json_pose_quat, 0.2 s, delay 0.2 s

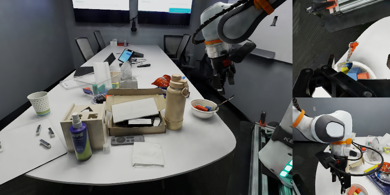R 232 -152 198, -36 -21 -91, 19 94 -29, 87. Camera 180 551 447, 52 -73 -44, -81 -59 2
{"arm": {"position": [0.232, -0.152, 0.198], "rotation": [0.168, -0.122, -0.970, 0.127], "gripper": 0.087}}

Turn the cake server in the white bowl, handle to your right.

{"arm": {"position": [0.226, -0.157, 0.209], "rotation": [0.178, -0.138, -0.962, 0.156]}}
